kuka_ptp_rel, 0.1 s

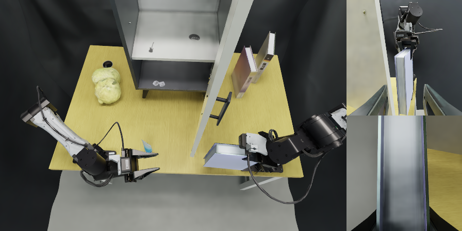R joints 118 59 90 -94 17 25, -36 -226 320, 6 53 -85, 100 -4 4, 36. L joints -126 57 36 35 -46 14, -87 78 359, 18 -97 17, -98 -19 -7, 41. Camera -232 18 997, 43 1 -90, 4 -100 1

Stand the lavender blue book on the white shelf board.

R: PTP_REL {A1 -1.45, A2 6.50, A3 5.82, A4 0.50, A5 -0.64, A6 -1.50}
R: GRIP(0.0)
L: PTP_REL {A1 -0.08, A2 1.10, A3 -4.85, A4 5.16, A5 0.73, A6 -0.38}
L: GRIP(66.4)
